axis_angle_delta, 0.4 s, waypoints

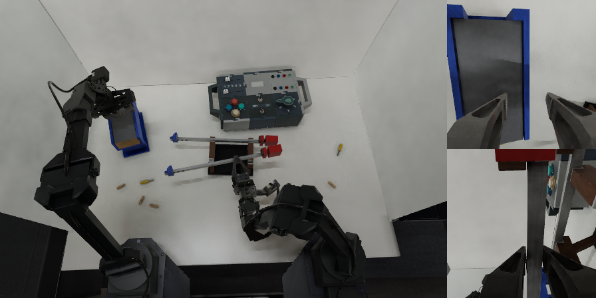R 306 -16 151, 99 16 0, 0 0 -100, 15. L 484 347 188, 26 -19 -95, 18 -95 24, 40. Camera -20 32 1017, 39 -1 -92, -4 -100 -1

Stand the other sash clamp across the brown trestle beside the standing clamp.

right position: 0.8 0.2 -1.2; rotation: 0.04 0.03 -1.00 10.1; gripper: 0.0
left position: 4.1 3.7 0.4; rotation: 0.96 -0.15 0.25 12.2; gripper: 4.0
